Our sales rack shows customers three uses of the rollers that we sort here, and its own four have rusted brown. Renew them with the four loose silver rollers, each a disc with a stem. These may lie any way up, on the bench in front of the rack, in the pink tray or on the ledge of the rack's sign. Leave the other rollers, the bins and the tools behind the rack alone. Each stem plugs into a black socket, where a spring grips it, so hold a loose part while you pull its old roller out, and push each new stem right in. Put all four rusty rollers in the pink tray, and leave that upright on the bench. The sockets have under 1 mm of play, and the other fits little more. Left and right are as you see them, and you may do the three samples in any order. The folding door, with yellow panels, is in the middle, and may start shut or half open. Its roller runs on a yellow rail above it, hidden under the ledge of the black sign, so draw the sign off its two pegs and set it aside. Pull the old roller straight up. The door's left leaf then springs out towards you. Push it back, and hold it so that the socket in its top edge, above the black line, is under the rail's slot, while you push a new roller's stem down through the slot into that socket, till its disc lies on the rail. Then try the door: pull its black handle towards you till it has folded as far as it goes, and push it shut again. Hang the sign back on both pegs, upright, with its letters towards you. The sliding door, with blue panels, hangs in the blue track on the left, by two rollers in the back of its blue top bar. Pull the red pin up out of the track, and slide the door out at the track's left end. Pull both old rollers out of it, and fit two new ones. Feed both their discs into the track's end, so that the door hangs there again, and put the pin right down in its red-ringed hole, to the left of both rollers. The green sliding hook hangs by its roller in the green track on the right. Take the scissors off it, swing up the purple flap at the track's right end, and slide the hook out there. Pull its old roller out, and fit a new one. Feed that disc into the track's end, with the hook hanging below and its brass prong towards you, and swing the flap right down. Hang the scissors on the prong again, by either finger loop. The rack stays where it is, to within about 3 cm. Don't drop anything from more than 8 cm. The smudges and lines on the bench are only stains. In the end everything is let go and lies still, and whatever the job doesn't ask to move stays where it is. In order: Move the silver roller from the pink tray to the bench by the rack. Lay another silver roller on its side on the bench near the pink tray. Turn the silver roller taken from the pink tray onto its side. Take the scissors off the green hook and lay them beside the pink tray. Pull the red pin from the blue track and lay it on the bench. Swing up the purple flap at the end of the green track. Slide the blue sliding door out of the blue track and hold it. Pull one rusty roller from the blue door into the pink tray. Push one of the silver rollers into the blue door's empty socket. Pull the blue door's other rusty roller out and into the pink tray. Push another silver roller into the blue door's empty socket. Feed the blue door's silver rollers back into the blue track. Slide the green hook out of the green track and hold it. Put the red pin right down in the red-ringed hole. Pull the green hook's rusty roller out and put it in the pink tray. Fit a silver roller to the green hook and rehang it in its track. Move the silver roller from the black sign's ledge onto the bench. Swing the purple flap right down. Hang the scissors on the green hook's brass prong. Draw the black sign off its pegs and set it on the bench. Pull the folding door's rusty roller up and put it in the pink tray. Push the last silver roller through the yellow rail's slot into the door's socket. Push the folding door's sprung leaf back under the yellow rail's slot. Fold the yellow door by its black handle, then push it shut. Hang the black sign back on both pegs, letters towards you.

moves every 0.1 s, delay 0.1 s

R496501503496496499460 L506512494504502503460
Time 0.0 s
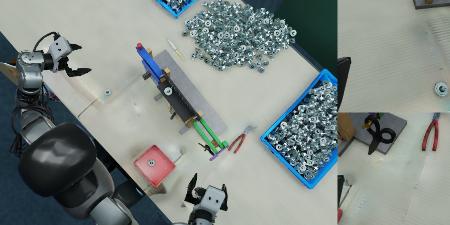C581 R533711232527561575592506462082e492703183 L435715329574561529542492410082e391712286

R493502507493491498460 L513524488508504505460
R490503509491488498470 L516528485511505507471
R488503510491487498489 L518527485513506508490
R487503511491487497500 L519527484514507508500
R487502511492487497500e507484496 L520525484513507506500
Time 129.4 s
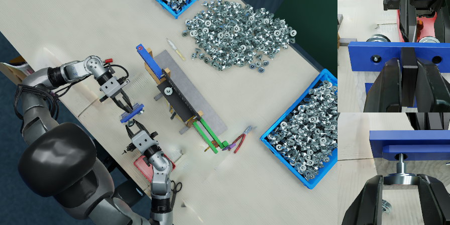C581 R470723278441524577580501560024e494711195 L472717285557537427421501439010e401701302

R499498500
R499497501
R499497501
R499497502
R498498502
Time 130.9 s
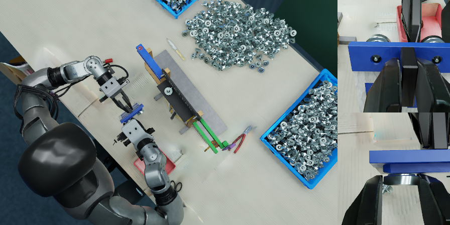C581 R469722278450554568581501559024e503707208 L472717285557537427421500438010e401701302

R498493504503500501490 L501500497
R500495504504500501490 L501499499
R501497503504500501490 L502498501
R501497503504499501490 L502497502
R501498504503499501490 L502498502
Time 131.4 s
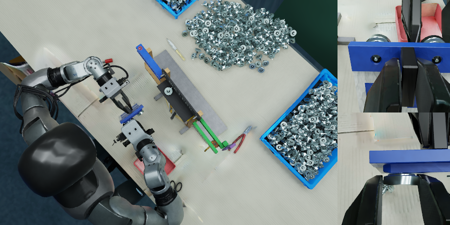C581 R469722278449552569581500559024e503707208 L472717285557538427421500439010e401701302

R501499503
R501499502
R501499502
R500498502
R500499501
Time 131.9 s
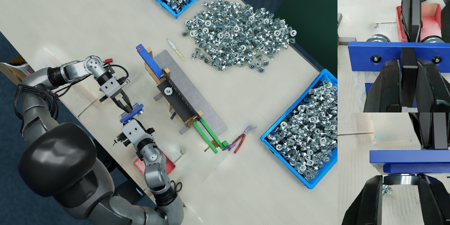C581 R469722279449552569580500560024e503707207 L472717285557537427421500439010e401701303

R500499501
R500498502
R500498502
R500498502
R501498502501500501514
R501498502501500501513
R500498502501500501510
R502499502 L498501499
R502499502 L498501499
R502499502 L498501499
R502499502 L498501499
R510495492 L498501499
R518491481 L498501499
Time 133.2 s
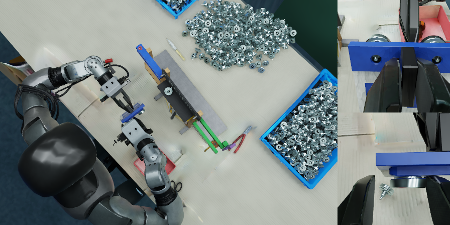C581 R469722278448551568580501560035e502707205 L473717285558537427421501438010e401701302

R519497480505507499484 L496500514500492499491
R514502486511513499484 L495500528499484496491
R514507490515517497491 L495496537500479493491
R518506491516518495500 L496493539500478492491
R520506489516518495500 L495491538501478492491
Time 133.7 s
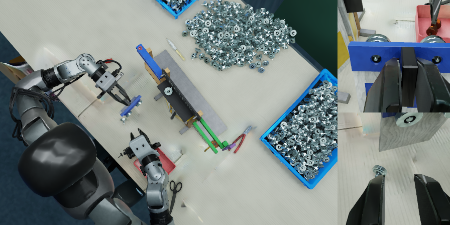C581 R475724270460544580589498546020e495706188 L470718293571533437433502425010e396701299

R522506488515518496500 L495491537501477492491
R526506485514518498500 L494491536501477492491
R528505482513518499500 L494491535500477492491
R533503479510517500500 L494491532500479492491
R535500478508516501500 L494491529500480493491
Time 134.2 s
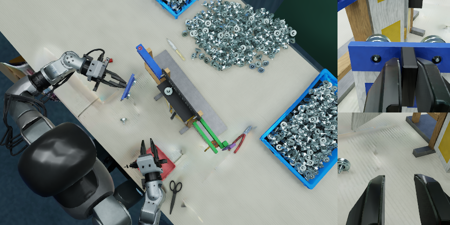C581 R487728262489525596598490514020e478704175 L467715309592523468466506406010e389702293

R530499482506513502500 L495493522501484495491
R530494484503513504500 L495494520501485495491
R533492484501514505500 L496493520500486495491e497509490
R532491484499514505500 L495494519500486496491
R534489486499517505500 L495496522500483496491
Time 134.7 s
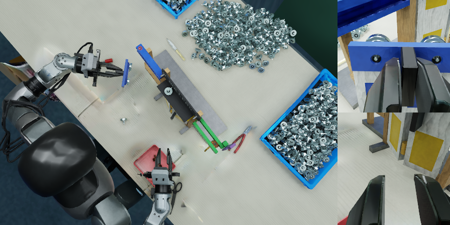C581 R500726255506520598600492495020e474701172 L465713317598515489488506401010e386704289

R536487488498520504500 L494497525501480496491
R535486491498522503500 L494496528500478496491
R531488493498522503500 L494496528500478496491
R526490495499522502500 L495497528500478496491
R523492496499523502500 L496498528500478496491
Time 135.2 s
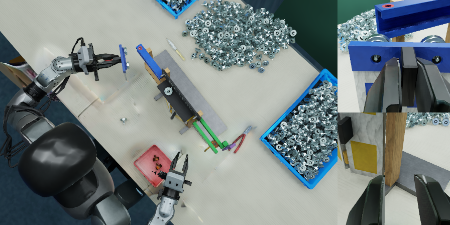C581 R515720252535521591593496465020e474699171 L463711329598507520519504402010e386708285

R521493498500523501500 L498498528501478496491
R518495498500521501500 L499499527501479496491
R509500498500514502500 L500502517500486499491
R506502498499511502500 L501503514500488500491
R506502499500511501500 L501503513501489500491
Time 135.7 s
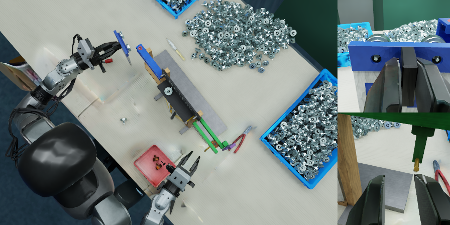C581 R524716251563519576577498437020e475704174 L462710341587501549549500413010e391713284

R505501500500510501500 L502501513501489499491
R503502500499508501500 L501502512501491500491
R501502500498505500500 L501504508501494501491
R501502500499506500500 L503504502501497502491e506506498
R502502499499507500500e506502503 L504503499
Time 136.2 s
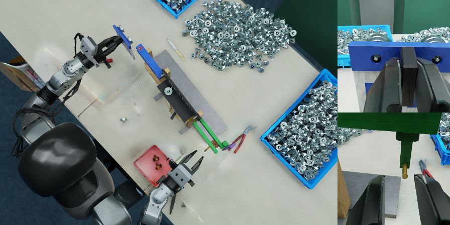C581 R527715251572518567568500427020e476708178 L463710345581499559559498419010e394715284

R503501500500507500500e507502504 L506501497
R503501500500507500500 L506498497
R503501500501507501500 L507500495
R502503499499506501500 L506501496
R500504499498503501500 L504500497
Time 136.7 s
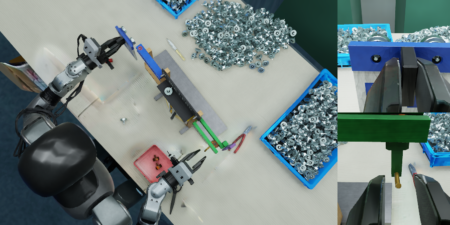C581 R529714252579516560560501420020e477710180 L465710344580499560560498420010e395717284

R499504499 L502500498
R498503500 L502500498
R498502500 L502500498
R498502500 L501500498
R498502500 L501500498
R498502500 L501500498
R498502500
R498502500
R498502500
R498502500
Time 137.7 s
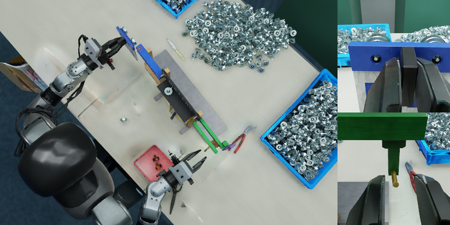C581 R529714251580516558559501419020e477711181 L466710344580499560560499420010e396717284

R498501500
hold
hold
hold
hold
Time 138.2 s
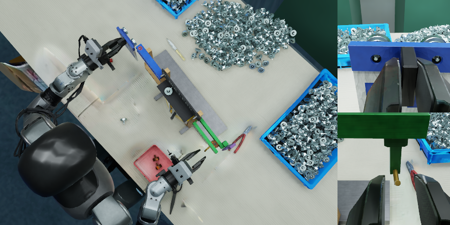C581 R529715252579517558559500419020e477710181 L466711343580499559559500420010e396717284

L502499498
L503498497
L504499496
L504500496
L504500495
L504499495
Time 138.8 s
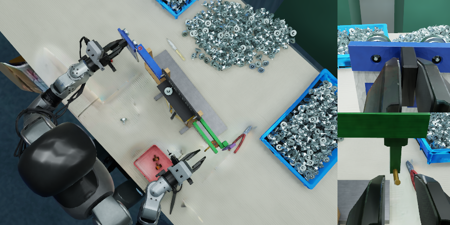C581 R529715251579517558559500419020e477710181 L467710342580499560560500420010e396717284

L505499495
L505500495
L505500494
L504499495
L504500495
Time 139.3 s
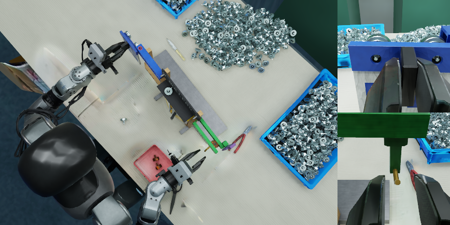C581 R529715251579517558559500419020e477710181 L469710339580499560560500420010e396718283

L504500495
L505500494
L505500494
L505500495
L505500495
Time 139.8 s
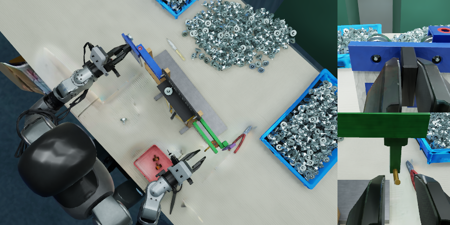C581 R529715251579517558559500419020e477710181 L471710337580499560560500420010e397718283

L505500495
L505500494
L505500494
L505500494
L505500495
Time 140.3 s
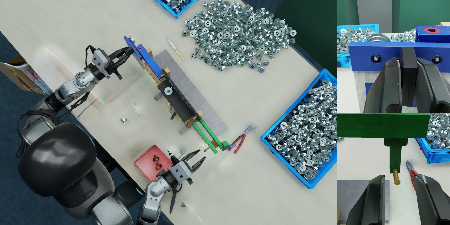C581 R529715251579517558559500419020e477710181 L473710335580499560560500420010e397719282

L505500495
L505500494
L505500494
L505500494
L505500494
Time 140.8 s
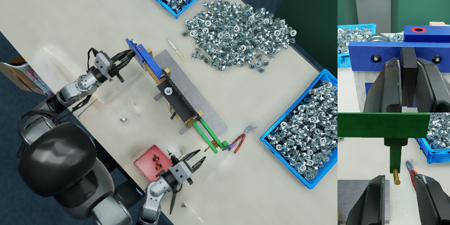C581 R529715251579517558559500419020e477710181 L474710333580499560560500420010e398719282

L505500494
L505500494
L505500494
L505500494
L505500495
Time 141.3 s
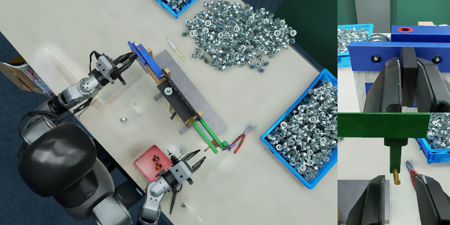C581 R529715251579517558559500419020e477710181 L476710330580499560560500420010e399720281

L506500494
L506499494
L506500494
L505500494
L505500494
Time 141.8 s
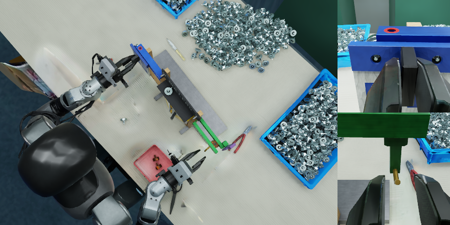C581 R529715251579517558559500419020e477710181 L478710328580499560560500420010e400721281

L505500493
L505500494
L504499496
L503499498
L502500499
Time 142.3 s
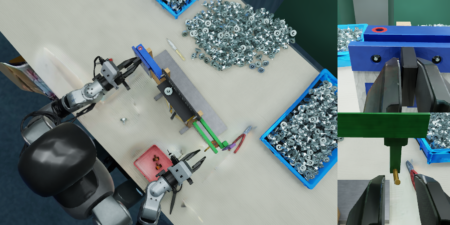C581 R529715251579517558559500419020e478711181 L479710327580499560560501420010e401721281

L501500499
hold
R508505507 L506500492
R514509513501499500500 L511500486
R513509511 L511500486
R512506508 L509501488
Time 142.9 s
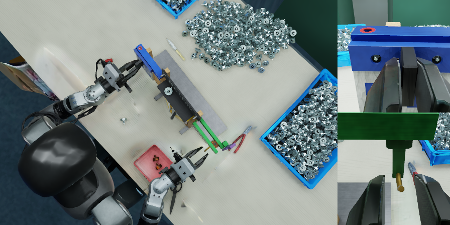C581 R532717254579517559560501420020e480712184 L481710323580499560560500420010e402722280

R512501508 L508501489
R510500507 L506500491
R509501506 L504500494
R509501506 L502500497
R509500506 L502500498
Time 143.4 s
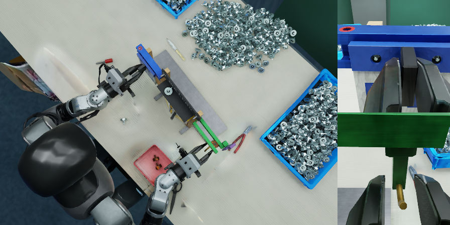C581 R535717257579517559560500420020e482713186 L483710321580499560560501420010e404723280

R508500504 L502500498
R506499503 L502500498500500501519
R504499501 L502500498500500500519
R503498501 L502501498500501500513
R503498501 L501503499
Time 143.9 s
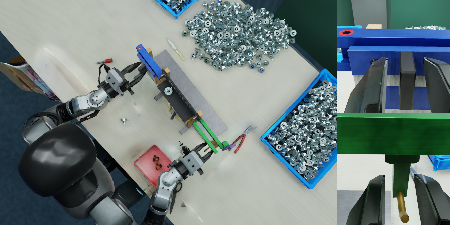C581 R537718258579517559560500420020e484714188 L483709321580498560560501420027e404723280

R502497501 L501503499
R502497500 L500504500
R502497501 L500504500
R502496501501500499480 L500503500
R502497501501500499480 L500503500
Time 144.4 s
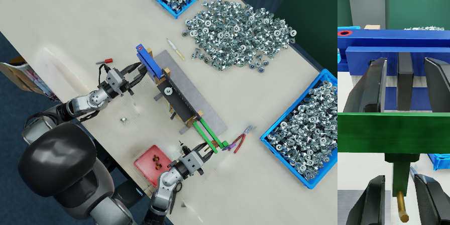C581 R537718258579518559560500420016e484714188 L483709320580498559559500420027e404723280

R502497501501500500490 L500503500
R502497501501500500490 L501503500
R502497501501501500490 L501503500
R502494500 L501504500
R502492501 L501503500
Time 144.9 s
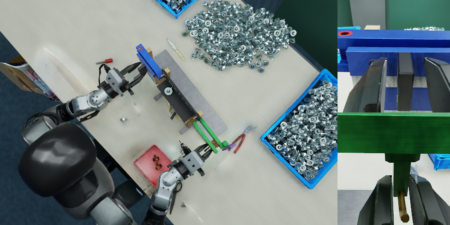C581 R537718258579518559560500420011e484714188 L483709320580498559559500420027e404723280

R502490501 L500503500
R503488501 L500503500
R502490500 L501503500
R503490501503500498490 L501503500
R503491501503500498490 L501503500
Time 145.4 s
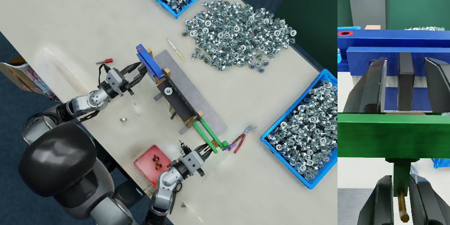C581 R537718258578520559560500420010e485713188 L483709320580498559560501420027e404723280

R503491501503500498490 L501503500
R503491501503500498490 L501503500
R503491501503500498490 L500503500
R503491501503501497490 L500503500
R503492500503501498490 L500503500
R503491501503501497490 L500503500
R503491501502500498490 L500503500
R503491501502500497490 L500503500
R503492501503500498490 L500503500
R503491501503500498490 L500503500
R503491501503501498490 L500503499
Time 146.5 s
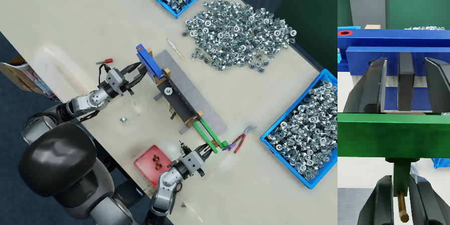C581 R537718258578520559560500420010e485713188 L483709321580498559559501420027e404723280

R503492501503501498490 L500502499
R503491501503501498490
R503491501503500498490
R503491501503500498490
R503491501503500498490
R503491501503501498490
R503491501503501497490
R503492501502501498490
R503492501502501498490
R503492501502501498490
R503492501503500498490
R505491498503500498490 L488500491
R507490495503500498490 L477500482
R508490494502501498490 L477495482
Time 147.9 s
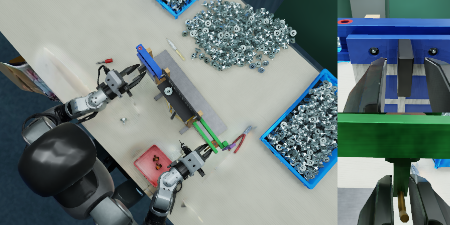C581 R537718258577521560561500421010e485713188 L479712317580502559559501420027e400721278

R507490496503502497490 L477498493498502504509
R506491497503502497490 L474507504495505511509
R505491498503502497490 L474515509491506516500
R505491498503502497490 L477516512490506516500
R505491499502502497490 L481516513490505517500
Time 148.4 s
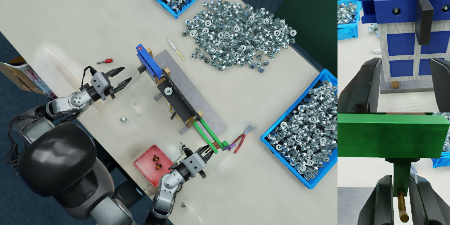C581 R537718257577521560561501421010e485712187 L468716318582520554554506416036e389714278

R505491499502502497490 L482517514490505518500
R504491499502501497490 L484518515490504519500
R504491499503501497490 L485517516490504518500
R504490499503501497490 L487517516489503518500e501474527
R504490499503501497490 L488517516489502519500e505474528
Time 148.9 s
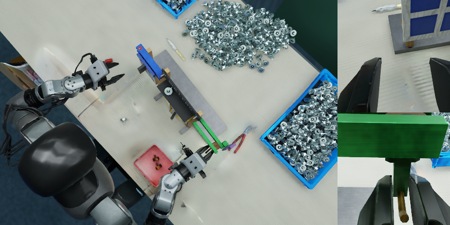C581 R538718257578521560561501421010e485712187 L462723323577546543544510411036e387705287

R504491499503502497490 L490516516489502519500
R504491499503502497490 L489518515489502519500
R504491499502501497490 L488519514489502519500
R504491499502501497490 L489519513489502519500
R504491499503501497490 L489519513489502520500
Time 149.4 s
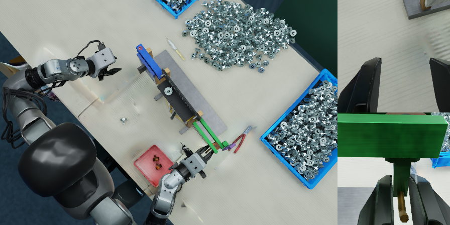C581 R538718257577521560561501421010e485713187 L459728330562571532536511407036e392695299

R504491499503502497490 L487520513488502521500
R504490499503502497490 L484521513489501522500
R504491499503502497490 L482522514490500523500
R504491500503501497490 L481521513491500523500
R504491500502501497490e504497499 L481520513491501523500
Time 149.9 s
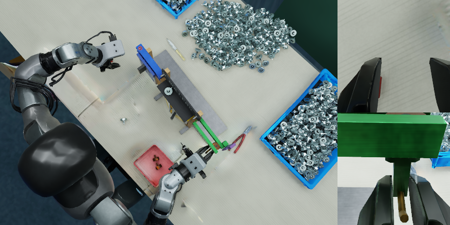C581 R538718257578521560561501421010e485712187 L457735335538591515525506403036e406688308

R504491500502501497490 L480518513491501523500
R503491500503501498490 L479517513492501523500
R503491500504501498490 L478516512493500522500
R503491500503501498490 L480513511495500519500
R504490500503501497491 L484509510496500514500
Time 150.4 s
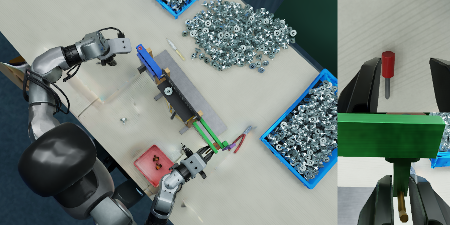C581 R538718257578521560561500421010e485712187 L451741338510599503520501402036e417685311

R503491500503501497490 L487505509498500510500
R503491500503501497490 L491502508499499508500
R504490500503501497491 L494500506499499506500
R504491500503501497491 L495499506499500505500
R504491500503501497490 L495499506499500505500
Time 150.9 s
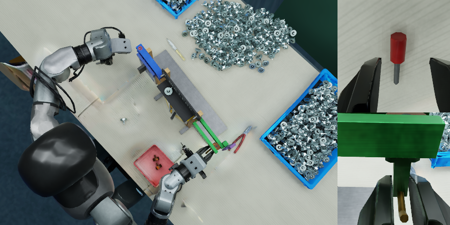C581 R538718257578521560561500421010e485712187 L446745339493600497518499402036e424685311

R503491500503501497491 L496499506499500505500
R503491500503501497491 L497498506500499503500
R503491500503501497491 L499497506
R503491500503501497491 L502496505
R503491500503501497491 L503495505
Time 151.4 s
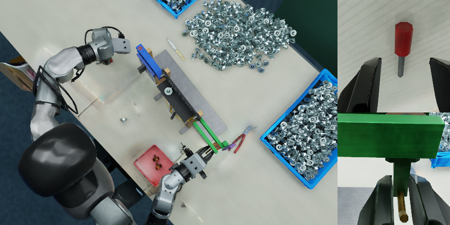C581 R538718257578521560561500421010e485712186 L444746340487599495518498402036e426686311

R503491500503501497491 L503495504
R503491500503501498491 L503495504
R503492500502501498491 L504495504
R503492500502501498491 L504495505
R503492500502501498491 L503495505
R503492500502501498491 L504495504
R503492500502501498491 L504495504
R503492500502501498491 L504495504
R502493500 L504495505
R502493500 L504495505
R502493500 L504495504
R502494500 L504495504
R502494501 L504495504
R502494501 L504495504
R502494501 L504495504
R502494501 L504495504
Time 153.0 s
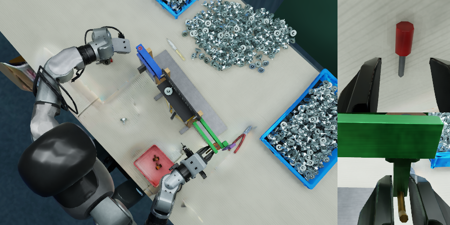C581 R538718257578521559561500420010e485712187 L444746340487599495518498402036e427686311

R502494501 L504495504
R501494500 L504495504
R501494500 L504495504
R501494500 L503496504
R501495500 L502498503
R501495500 L501499502
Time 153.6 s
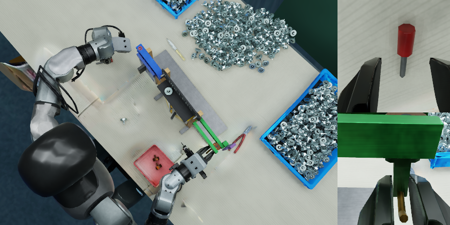C581 R538718257578521559561500420010e485712187 L444745341488599496518499402036e427685311

R501495500
R501495500
R505494495 L502508500500501500500
R509494490 L502516499500502500500
R513493485 L501521499
R514493484502502499491 L500518501
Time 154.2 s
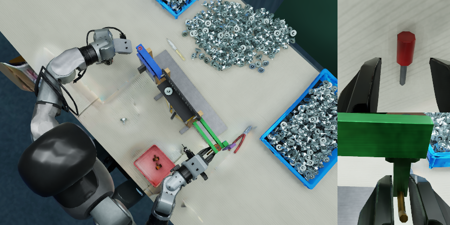C581 R540718254577521560561499421010e485711185 L445750340487599497516499401036e428687311

R511493487503502499491 L501512501
R510494489503501499491 L500506501
R508494491503500499491 L499502500
R501510495497497504490
R498537493490498511491
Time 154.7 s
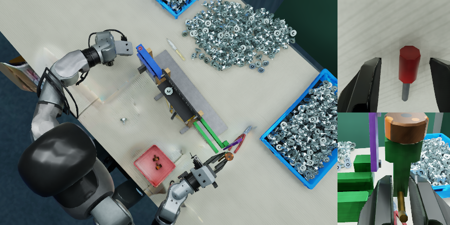C581 R546705250581504558558502419010e486709183 L445752341488599497516499401036e429690310

R499537491490498511491 L499501499500500500464
R498537491490498511491 L499501499500500500464
R499536491491498511491 L500501499499500500480
R498537492491499512491 L499501499499499500487
R497537493491499512490 L499501499499499500487
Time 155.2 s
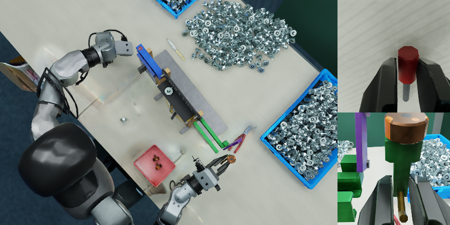C581 R547705248581504559559501419010e485708182 L445752341488599498516500401014e429690310

R495537495491499512491 L499501499500500500487
R495538496491498512491
R494538496491498512491
R494537496491498512491
R494537496491499512491
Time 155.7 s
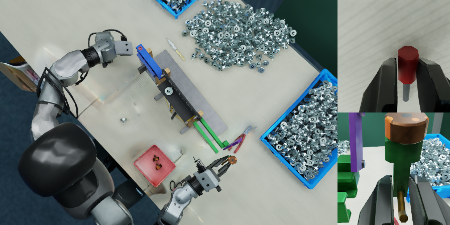C581 R548705248581504559559501419010e485708182 L445752341488599498516500401014e429690310

R494537496491499512491
R494537497491499512491
R494537497491498512491
R494537497491498512491
R494537497491498511491
R494537497491498511491
R494537496491499511491
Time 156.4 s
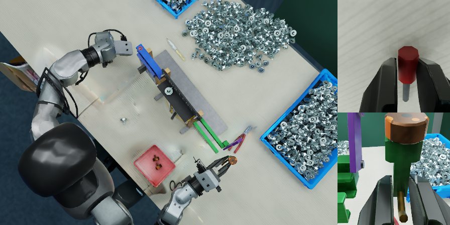C581 R548705248581504559559502419010e485708182 L445752341488599498516500401014e429690310

R494537496490499512491
R494538496490499512491
R493538497490498512491
R493537497491498511491
R493537497491498512491
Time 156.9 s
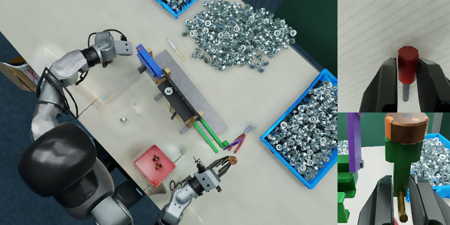C581 R548705248581504559559501419010e485707181 L445752341488599498516500401014e428689310

R494537497491499512491
R494537497491498512491
R493537497491498512491
R493537497491498512491
R494537497491499511491
R494537497491499511491
R493537497491498512491
R493537497491498512491
R493537497491498512491
R494537497491498511491 L500487500
R494537497491498511491 L500475500
R494537497491498512490 L508466501503499492490
R494538496490499512490 L516464501506499485490
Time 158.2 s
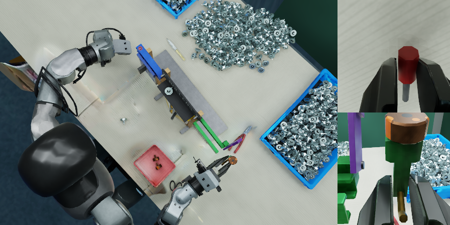C581 R548705248581504559559502419011e485708182 L444747341489599497517499402014e425686311

R494538496490499512490 L524460500507500479490
R493537497490499512490 L530457499506502477490
R493537497491498511490 L531453500505503476490
R493536497491498511490 L532451501505504476490
R494536497491498511490 L534448501504505475490
